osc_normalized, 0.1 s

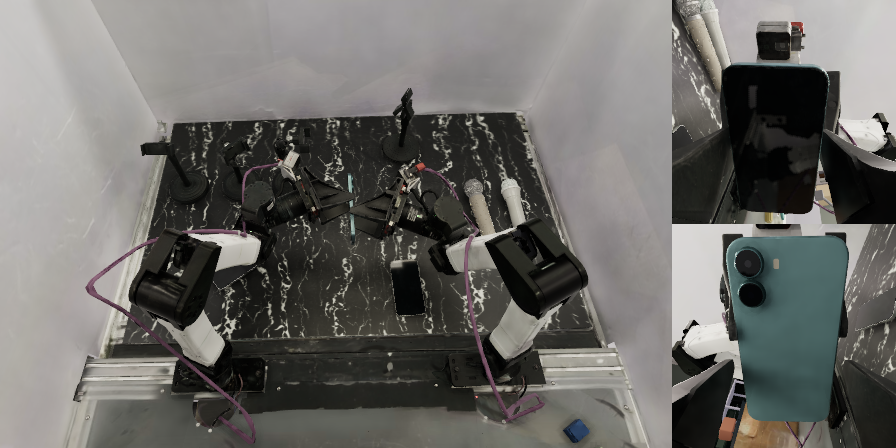R 290 -8 210, 37 93 10, 23 1 -97, 90. L 321 15 218, 40 -92 5, -24 -5 97, 71. Camera -176 27 962, 51 1 -86, -2 -100 -2

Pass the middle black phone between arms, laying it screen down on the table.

[0.000, 0.000, 0.000, 0.000, 0.000, 0.000, -0.90, 0.000, 0.000, 0.000, 0.000, 0.000, 0.000, 0.34]
